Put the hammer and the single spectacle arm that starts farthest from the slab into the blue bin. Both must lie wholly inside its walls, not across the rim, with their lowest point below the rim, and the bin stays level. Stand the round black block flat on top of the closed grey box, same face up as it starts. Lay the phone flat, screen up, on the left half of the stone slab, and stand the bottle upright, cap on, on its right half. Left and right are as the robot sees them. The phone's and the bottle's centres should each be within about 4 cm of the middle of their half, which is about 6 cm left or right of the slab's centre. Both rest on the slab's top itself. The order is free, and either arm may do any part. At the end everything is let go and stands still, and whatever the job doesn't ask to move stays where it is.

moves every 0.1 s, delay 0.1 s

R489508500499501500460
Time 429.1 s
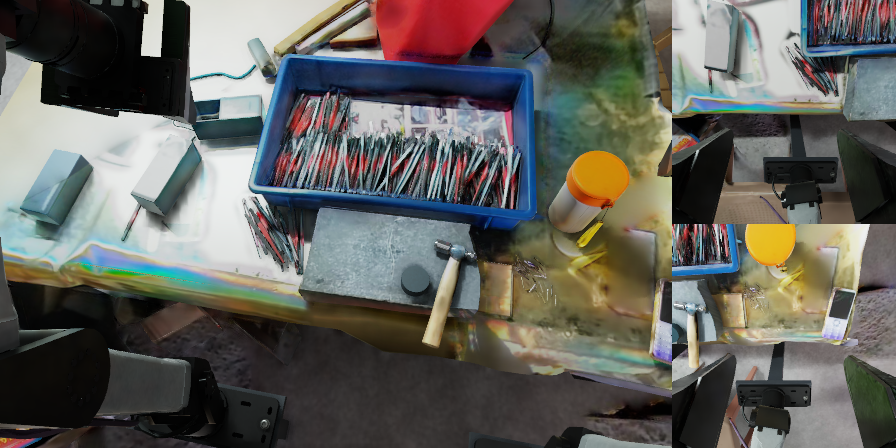C564 R584604303508588546598502480087 L449603330508587549598501482087

R478515500498501500460
R457529500497503501470
R444534499497507500493
R437538499497510499500
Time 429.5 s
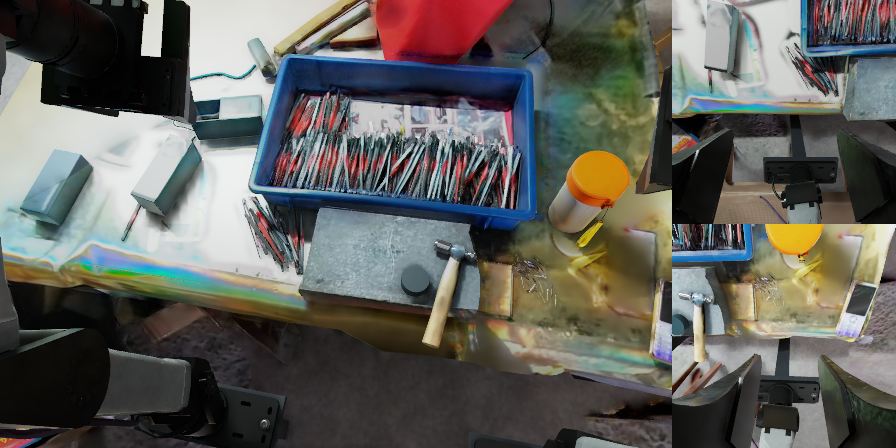C564 R573613303504592540599503484044 L449603330508587549598501482087

R438540502497514499500
R442544504497518499500
R443547505497519500500
R447552506496519500500
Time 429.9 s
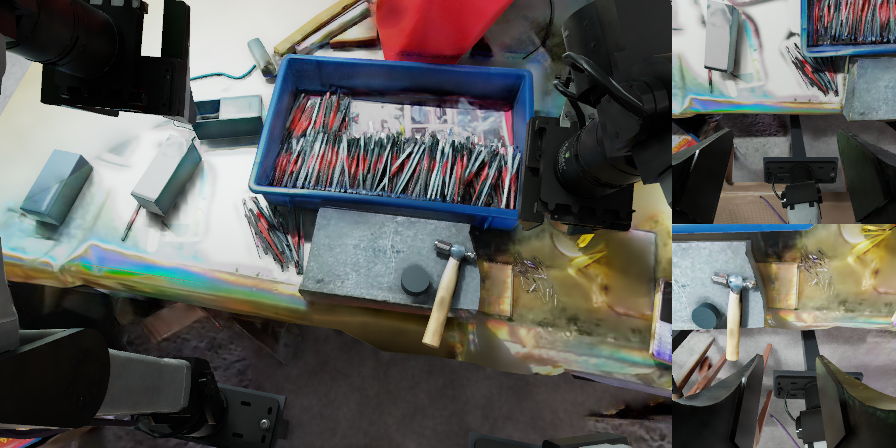C564 R550627301504595532599501483042 L449603330508587549598501482087

R449559508495518500500
R462559508497516500500
R472556508499514500500
R487541508502511500500
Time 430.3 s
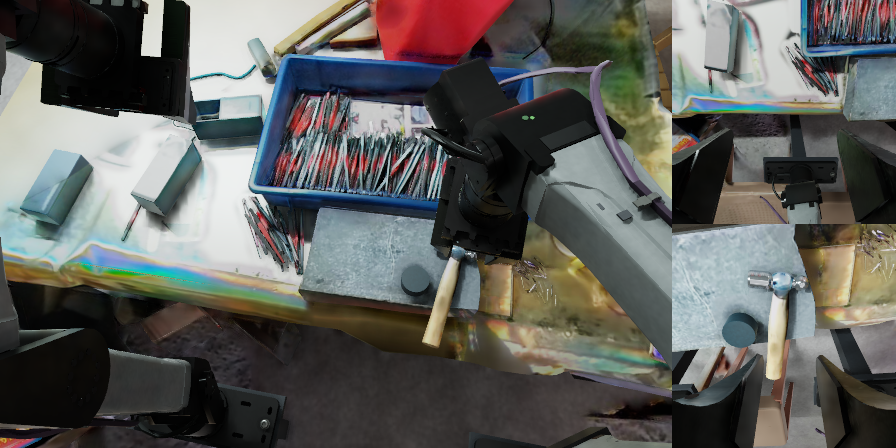C564 R533646300507597522596499473042 L449603330508587549598501482087

R494530509503509500500
R499516508504506499500
R501509505503504499500
R502505502501503498500
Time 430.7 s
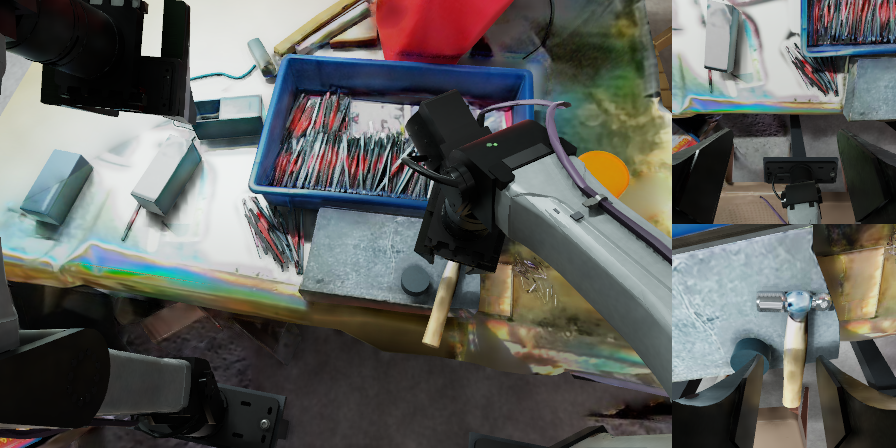C564 R530654302507597523594501467042 L449603330508587549598501482087

R503504500500502497500
R504504498499502497500
R504504498499502497500
R504504498499502497500
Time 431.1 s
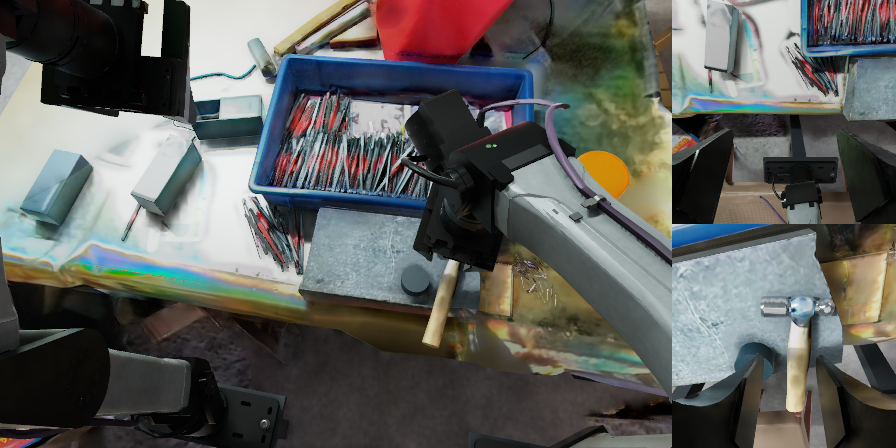C564 R530655303507597525594502466042 L449603330508587549598501482087

R503504498
R502503498
R501501498
hold
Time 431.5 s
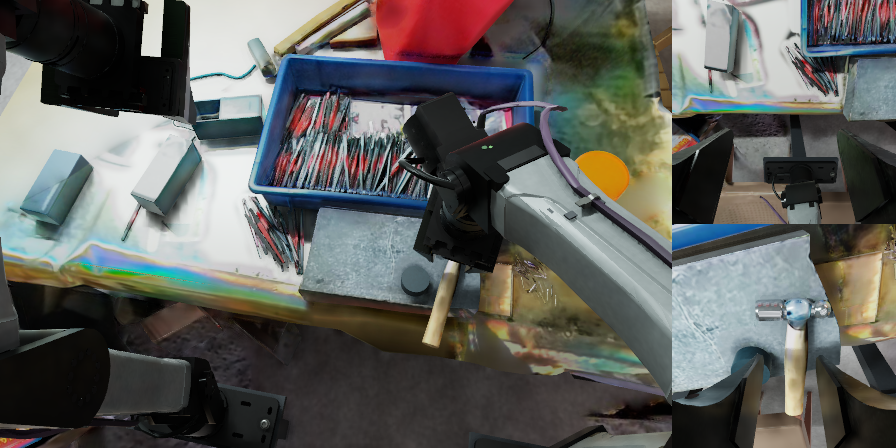C564 R531656303509597524594500465042 L449603330508587549598501482087

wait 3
R501503498
R501506498
R501508498
R500508500
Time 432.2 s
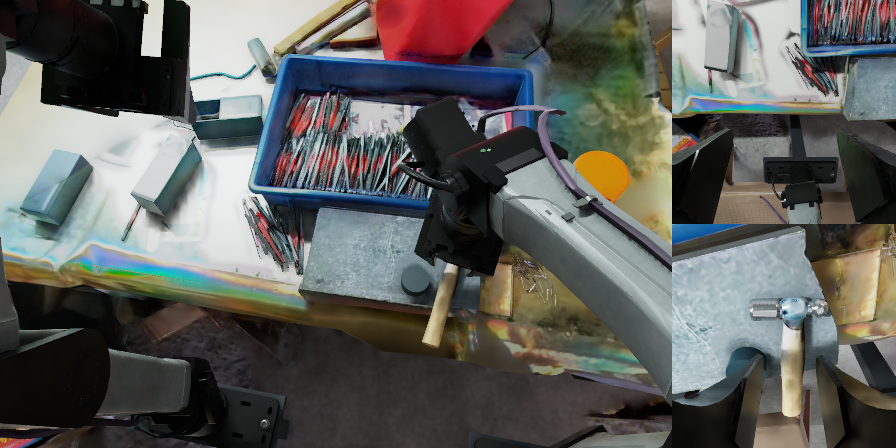C564 R531657302510597522593498465042 L449603330508587549598501482087

R499507503
R499506504
R498506504503500502500
R498507505503500502500
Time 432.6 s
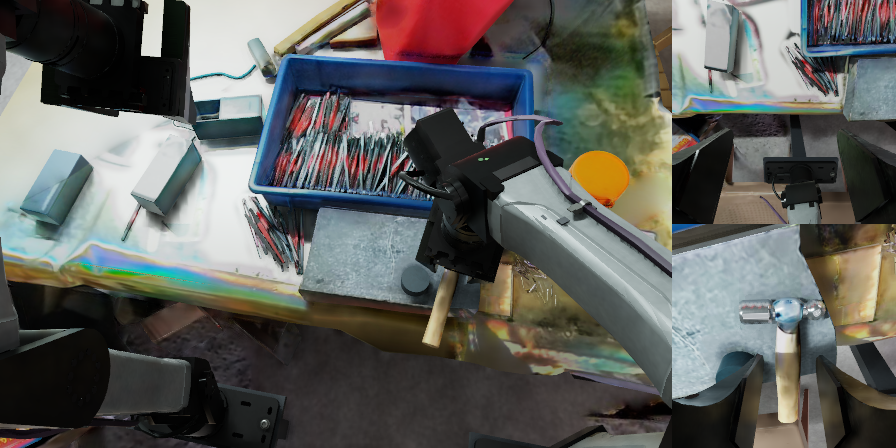C564 R532660301511597521593498465042 L449603330508587549598501482087

R498507505
R498507506503500502500
R498507506
R498507506
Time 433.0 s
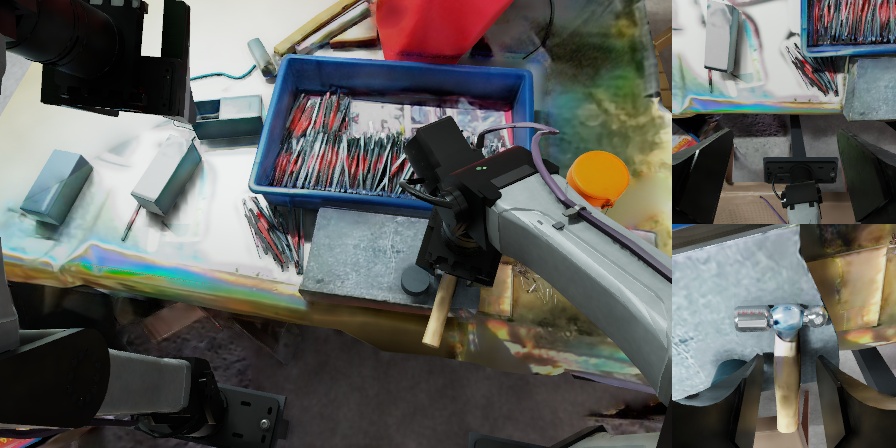C564 R532662300510597522593498465042 L449603330508587549598501482087

R498508506
R498509506
R500500500500500500500
hold
hold
hold
hold
R500499500
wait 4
R500499501500500500460
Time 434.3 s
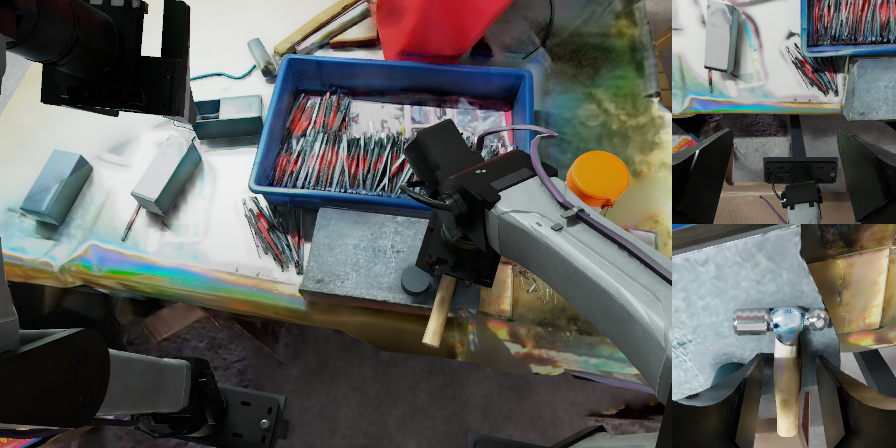C564 R532663300510597522593498465042 L449603330508587549598501482087

R500499501500500500460
R500499501500500500476
R499499502501500500479
R499499502501500500479
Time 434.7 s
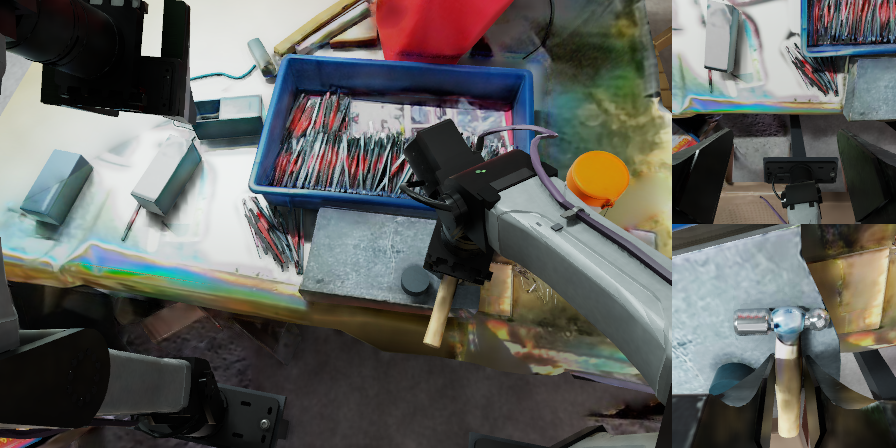C564 R532663300510597522593498464022 L449603330508587549598501482087

R499499501501500500479
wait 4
R500487501
R500474501
R502457511501505502490
R505446520501510503490
R512453540501521506490
R520468553499529507490
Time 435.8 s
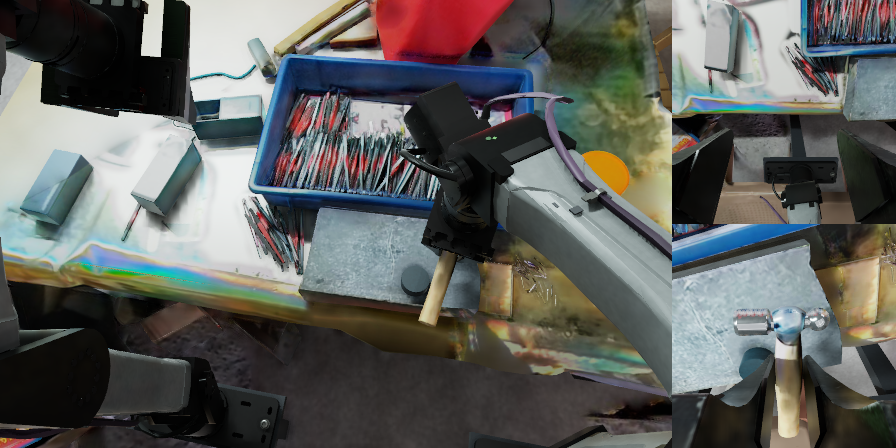C564 R531651307509596527592503460022 L449603330508587549598501482087

R523487561498536509490
R520495562499539511490
R516496563503541512490
R513494565506542512490
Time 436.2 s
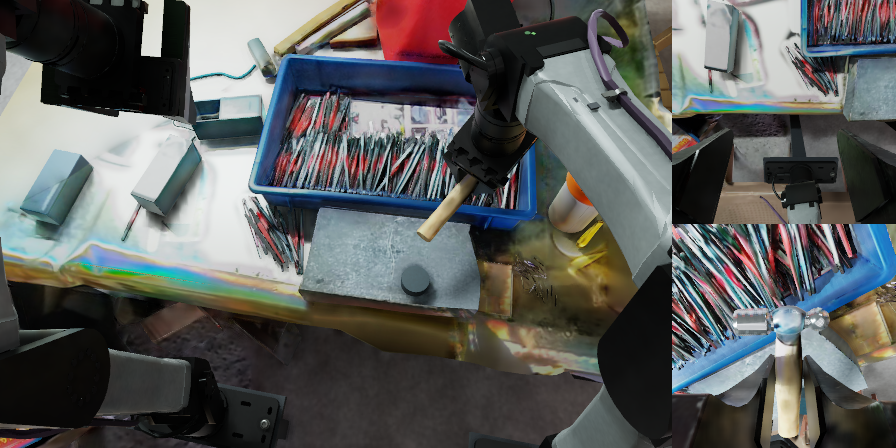C564 R539646329514596526571509430022 L449603330508587549598501482087

R513494567509543512490
R515495570510544511490
R519500573512544510490
R523504576514543508490
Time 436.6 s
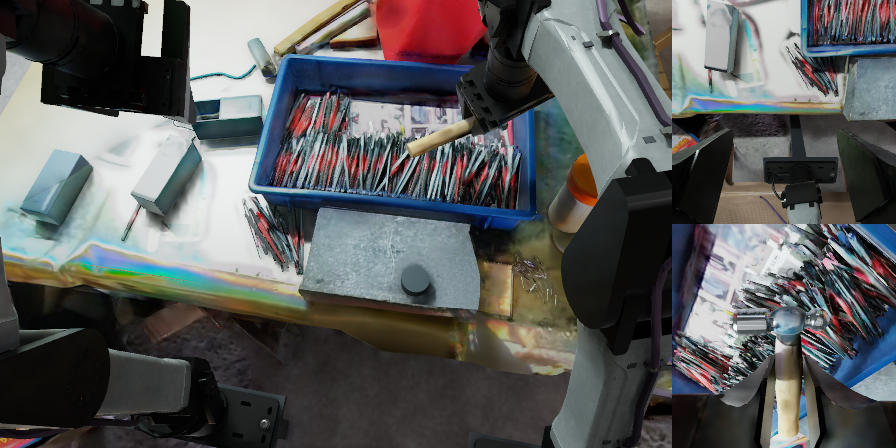C564 R542646353516594530535523409022 L449603330508587549598501482087

R523518565512536506490
R522528556510529504490
R517541534505519502490
R512547523503512501490
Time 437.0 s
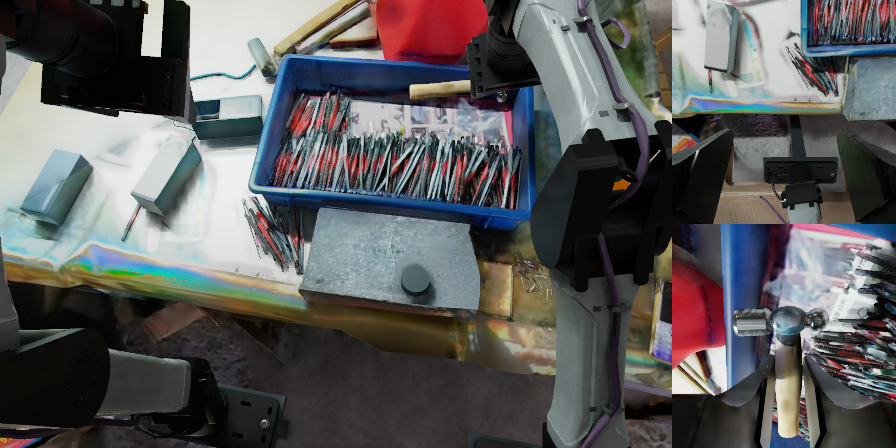C564 R546654373522592533502533406022 L449603330508587549598501482087

R509543514500506501490
R507540513497504500490
R507532512499503500490
R507523510
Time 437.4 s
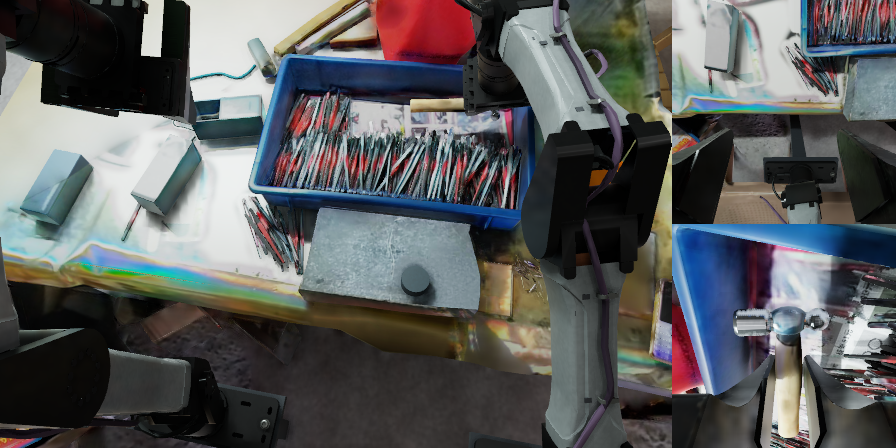C564 R547668375523593527496529404022 L449603330508587549598501482087

R507508506
R507501508503502500490
R507499507503501500490
R507499506
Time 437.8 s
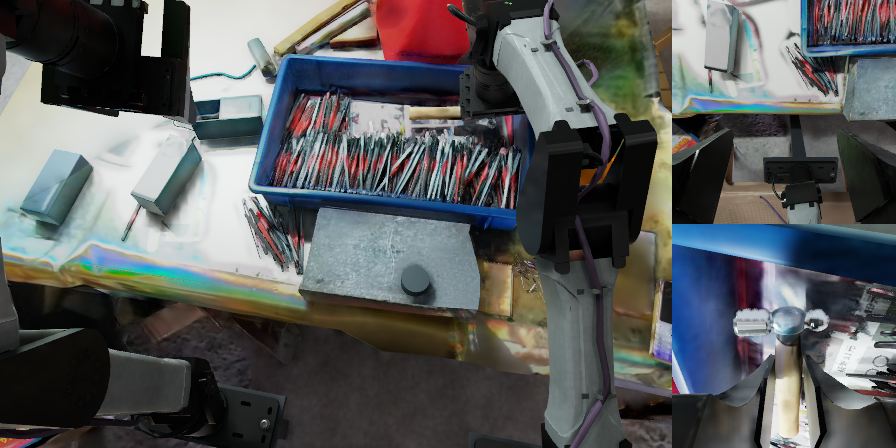C564 R547672375523594526496528404022 L449603330508587549598501482087

R507499506
R507499506
R506499505
R504500503
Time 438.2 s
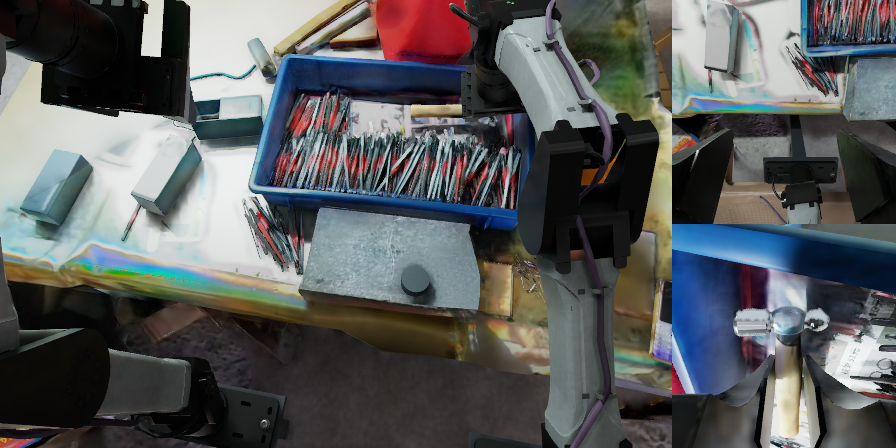C564 R548672376524593527495529404022 L449603330508587549598501482087

R502500502
hold
hold
hold
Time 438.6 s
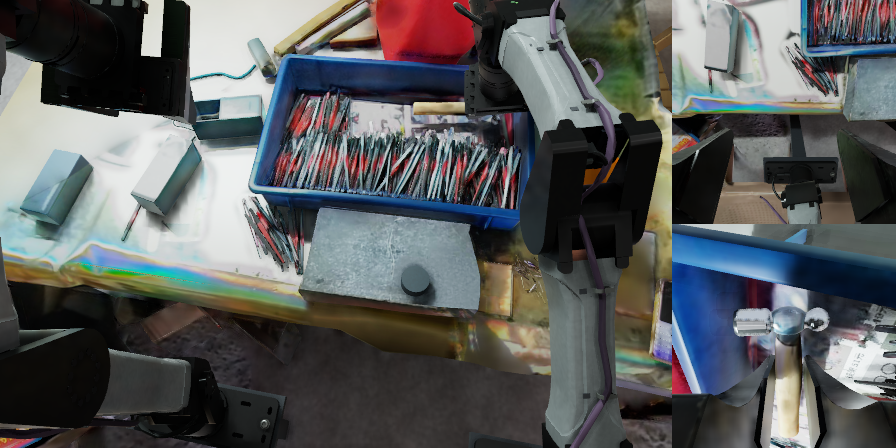C564 R549672377524593528494530405022 L449603330508587549598501482087

hold
R499501499500500500515 L510505496500500500477
R499501499500500500515 L520511492499501500477
R499489498500500500513 L539521483498502500486
R499477495 L552524477499501500500
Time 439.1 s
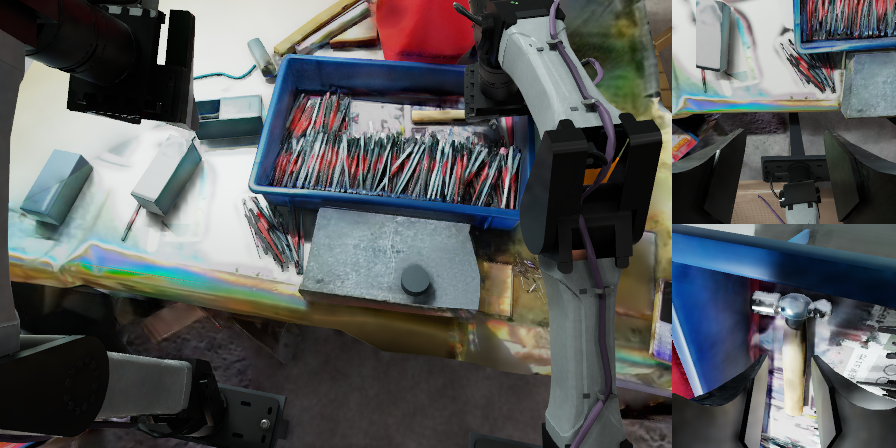C564 R549672377524593529494531405035 L453606328510589546598500478065

R499452492502497500500 L560527474500500501500
R499429488505495499500 L561527476500499501500
R507419477504483495500 L560529478500497501500
R515408470503472492500 L559531480499496500500
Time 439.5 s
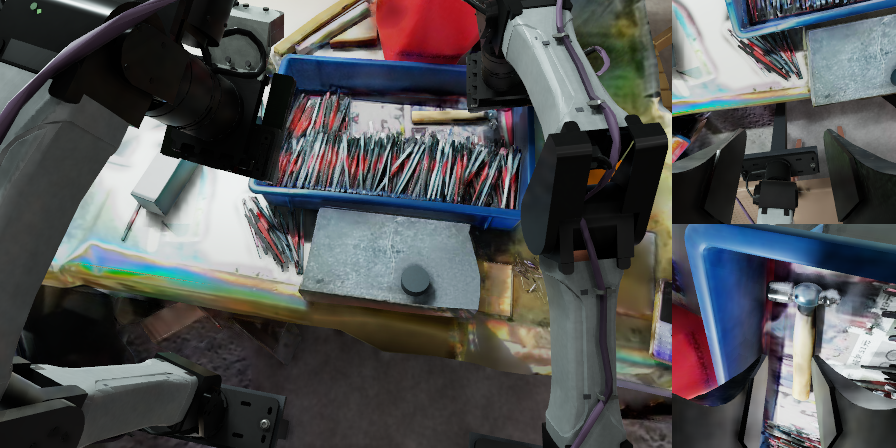C564 R549664378524592531497533406035 L474617317513591539594501467065

R525414465500464488500 L560532480499495500500
R532433458494460485500 L561534481498495500500
R533454455489458483500 L562540482497496501500
R532465453486456482500 L561543482497497502500
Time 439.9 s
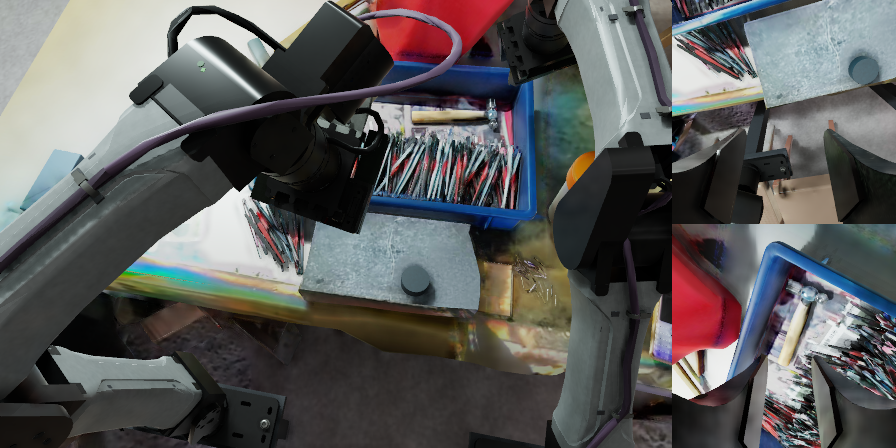C564 R559642370525588540528533410035 L495627307514593535592501461065

R532466451486456483500 L557547483498497501500
R533465450487456484500 L554550485499497501500
R532468450486460488500 L540550490499496500500
R530471453486464491500 L529549495500496500500
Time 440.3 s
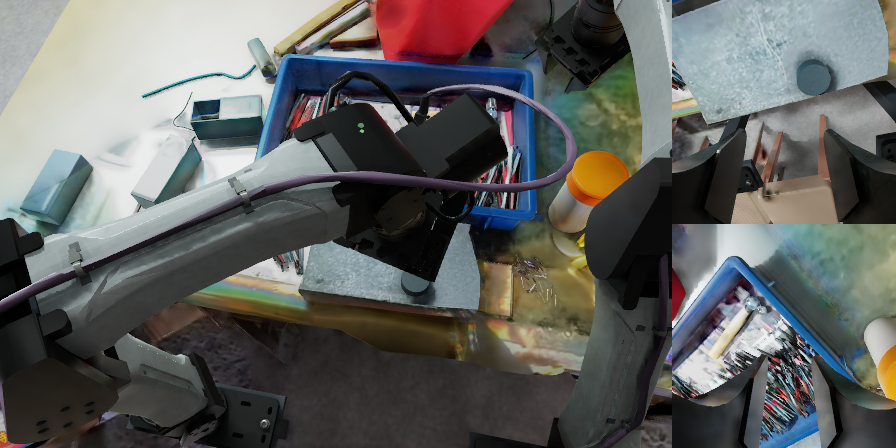C564 R573635359527589538564513424035 L513643299512595529590502457065

R520478462489472495500 L515538500501495499500
R512480469493479497500 L508528503502496499500
R501479478498485500500 L505515503502497499500
R494480483500490502500 L503509503502498500500
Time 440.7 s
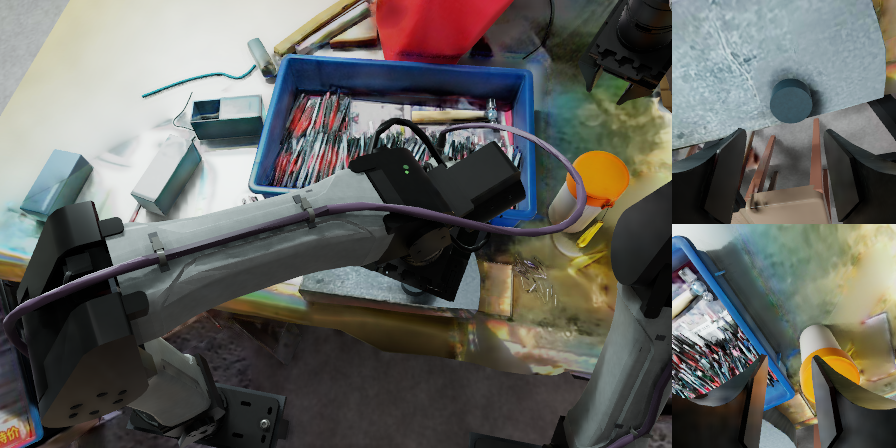C564 R583632351527591533580499439035 L518654298512595528591501459065

R491484487500493503500 L501506502
R491488489500495503500 L498506501501498502500
R491489489500496503500 L496507500501498503500
R491489490500497504500 L496507499501498503500
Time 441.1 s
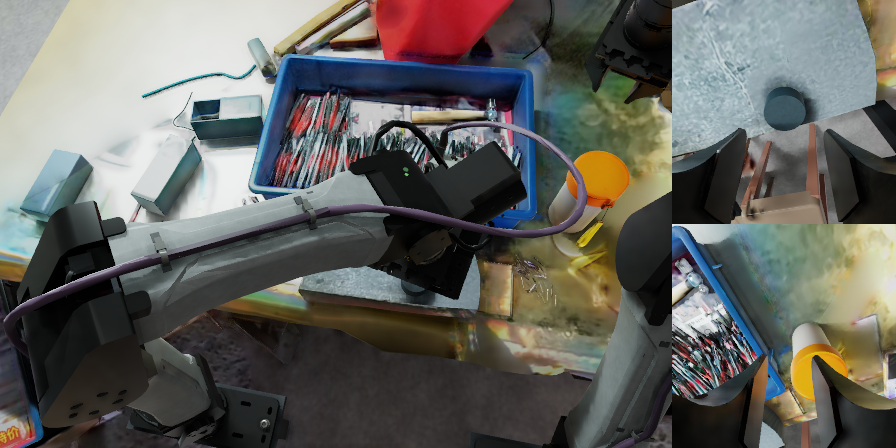C564 R583630349526590534582498443035 L519654299514594530591499459065

R493489491500497503500 L496506499500498503500
R495492494 L498503500
R497495497 L498501500
R499497500
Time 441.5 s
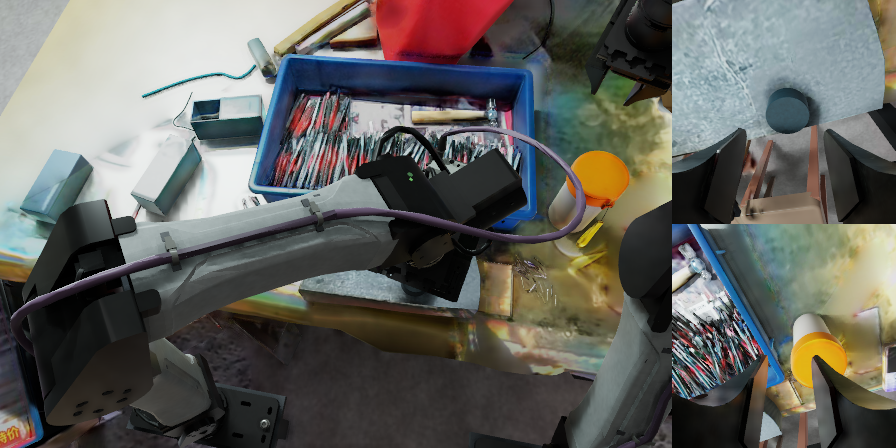C564 R582628347522591534584500446035 L519656299511595530592502460065

L498499500
hold
R501499502
R501499502
R501499502
R501499502
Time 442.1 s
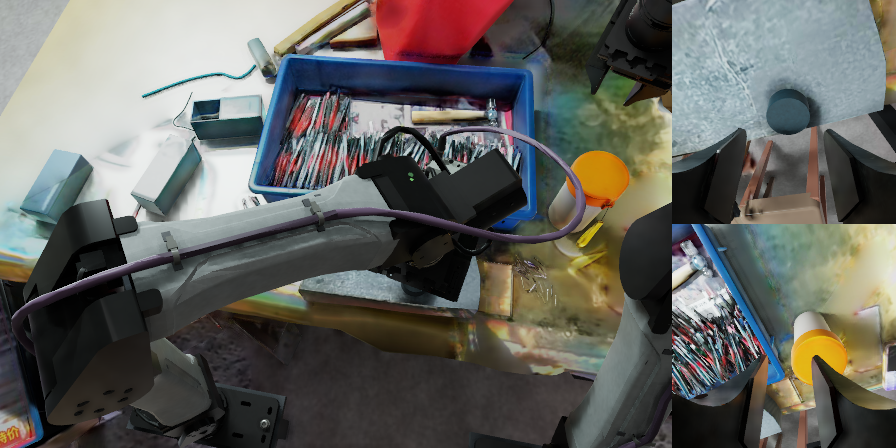C564 R581628347522591535584500446035 L519656299511595530592502461065

hold
hold
R500502500
R500502500
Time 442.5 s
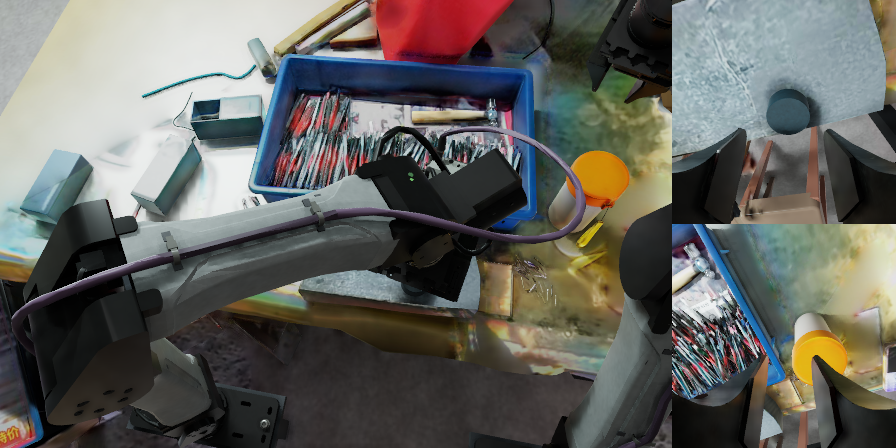C564 R581627347522591536584501446035 L519656299511595530592502461065

R500503500 L502507500
R500503500 L504516501
R500502500 L503520501
R500502500 L503522501
R500502500 L505515502
R500502500 L506509503
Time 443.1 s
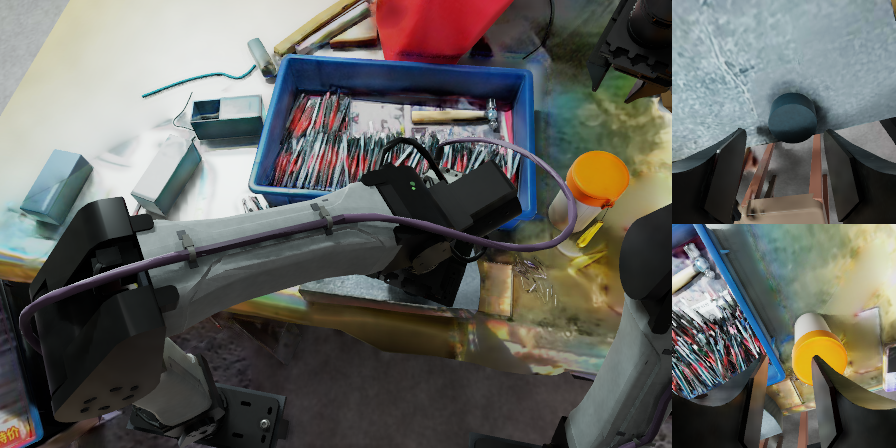C564 R581627347522591536584501446035 L518661298509595529592503461065

R500502500 L507505503
R501502500 L505505502
R500502500 L504505501
R500502500 L504505501
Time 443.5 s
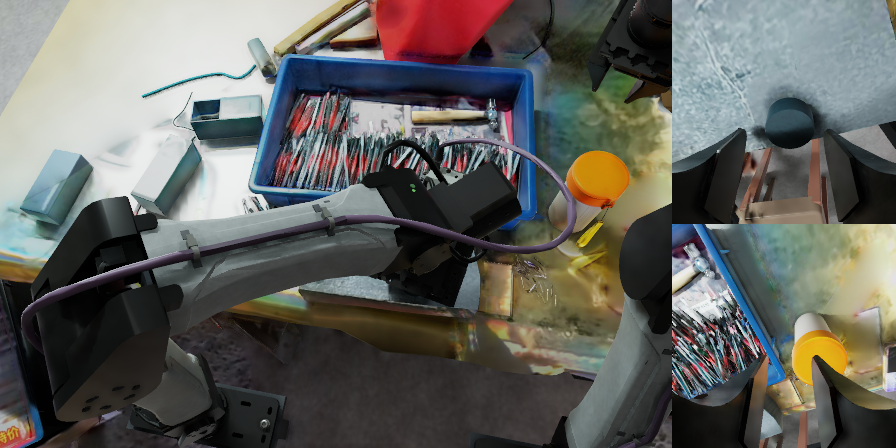C564 R581627347522591536584501446035 L518661299510595530592502461065

R500502500 L503505501
R501502500 L502503500
R501502500
R500502500
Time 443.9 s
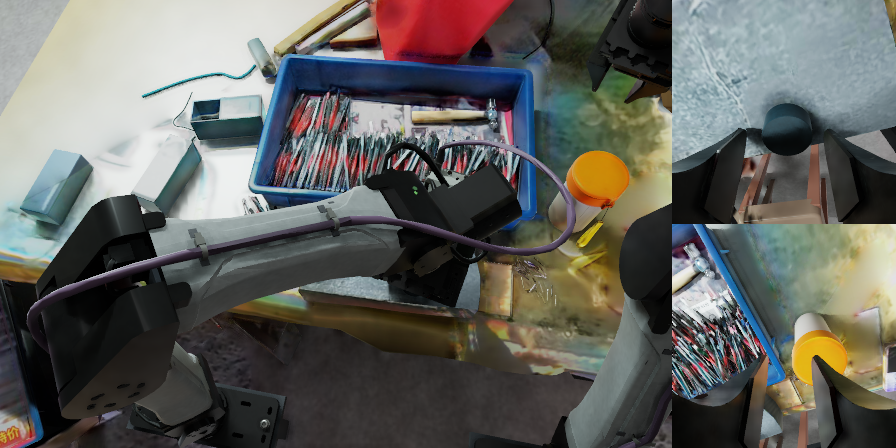C564 R581627347522591536584501446035 L519663299511595530592502461065

R500502500
hold
R501502500
R501502500
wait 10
L500500500500500500460
L500500500500500500460
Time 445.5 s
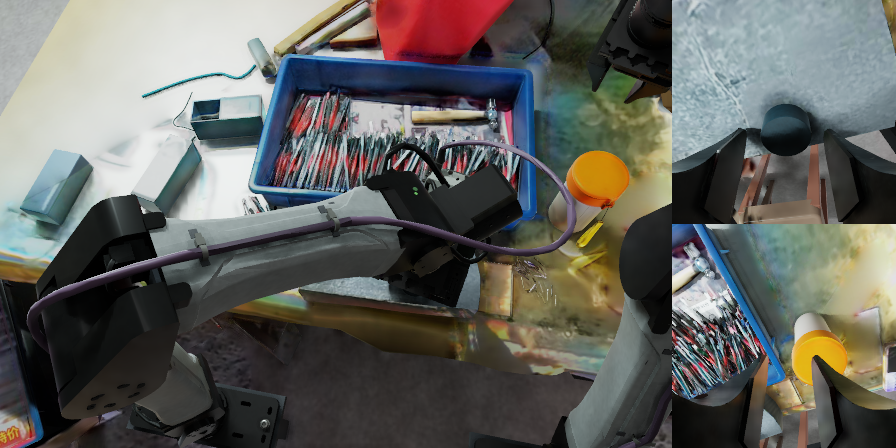C564 R581627347522591535584501446035 L519663299511595530592502461057

L500500500500500500460
L499500500500500500464
L499500500500500500463
L499500500500500500463
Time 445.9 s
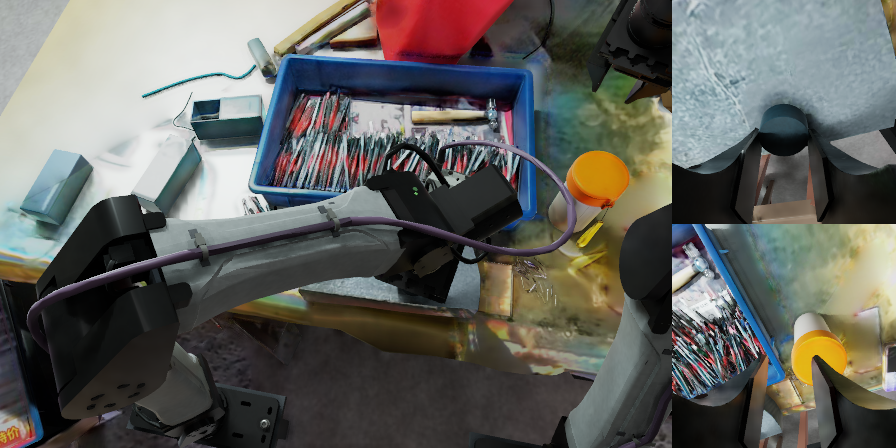C564 R581627347522591535584501446035 L519663299511595530592502461038

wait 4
L499485501
L498471501
L485453509
L473437518
L451440530502499497490
